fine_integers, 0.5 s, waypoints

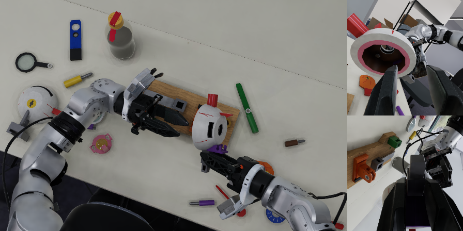R 236 -75 125, 25 89 -38, -38 45 81, 16. L 263 -5 152, -16 -96 25, -80 27 54, 30. Camera 84 -55 941, 24 8 -97, 31 -95 0
23553,-7465,12482,-2741,22906,14322,1586,26329,-453,15175,11384,-7299,6900,3044

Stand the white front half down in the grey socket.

23728,-7225,13023,-2872,22688,14441,0,26156,-780,15418,11253,-7340,6908,3058
